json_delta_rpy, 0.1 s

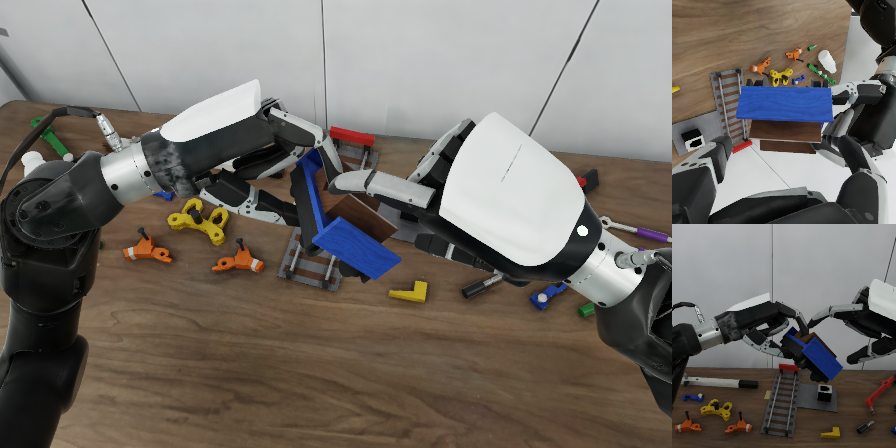R 382 -61 368, 31 61 -73, 7 75 66, 89, tips -15 97 180, -12 210 172, -12 129 110, -34 125 105, -51 127 109. L 407 -1 349, -45 -77 -46, 48 -64 60, 30, tips 53 130 170, 49 182 163, 41 132 105, 62 128 97, 78 128 96. Camera 170 -50 759, 46 6 -88, 12 -99 -1

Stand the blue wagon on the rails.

{"right": {"position": {"x": 1.1, "y": 3.3, "z": -2.8}, "rotation": {"roll": -0.4, "pitch": 0.0, "yaw": -0.4}, "grip": 0.86}, "left": {"position": {"x": 0.1, "y": -0.4, "z": -0.1}, "grip": 0.00}}
